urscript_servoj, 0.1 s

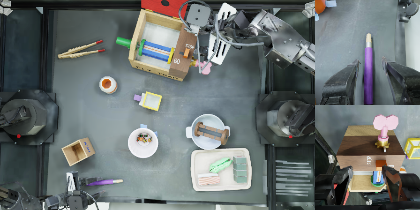R joints -38 -7 13 10 61 -23, 220 -125 222, 13 40 -91, -96 29 -1, 51. L joints -69 14 43 72 52 -135, -245 199 35, 14 -76 -63, -99 -17 -2, 35. Camera -8 -1 910, 6 0 -100, 1 -100 0
servoj([-0.6671, -0.1258, 0.2193, 0.1779, 1.0601, -0.4047]) # right
rq_move(51) # right
servoj([-1.1967, 0.2410, 0.7443, 1.2611, 0.9083, -2.3623]) # left
rq_move(115) # left

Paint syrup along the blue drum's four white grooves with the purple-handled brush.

rq_move(49) # right
servoj([-1.1880, 0.2610, 0.7549, 1.2798, 0.8997, -2.3973]) # left
rq_move(113) # left
